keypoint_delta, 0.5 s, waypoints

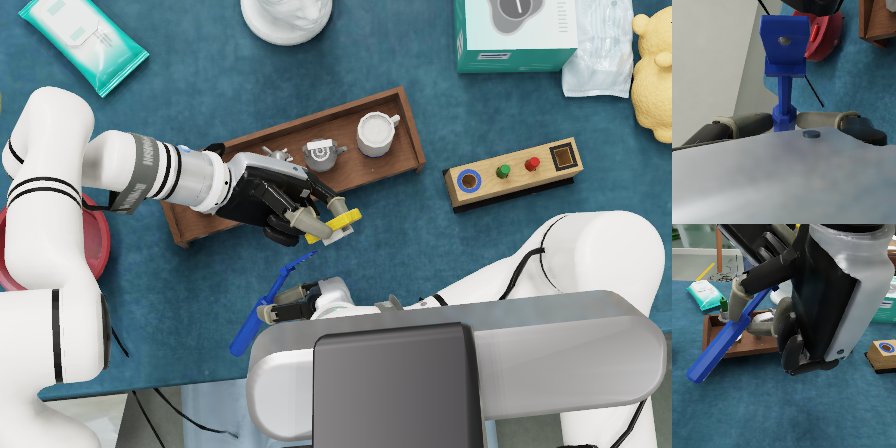R -81 865 36, -91 41 6, 40 85 33, 17, tips -6 78 129, -6 121 135, -13 89 82, -31 89 77, -50 95 73. L 0 786 117, 79 -22 -57, 46 84 30, 34, tips -6 65 130, -5 123 137, 6 83 82, 24 84 76, 43 90 74. Camera 1111, 0 99 15, 100 0 0

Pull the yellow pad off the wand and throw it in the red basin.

R540544492514527522504500503t500500500i500500500 L433508501490521496527577512t500500500r500500500l500500500
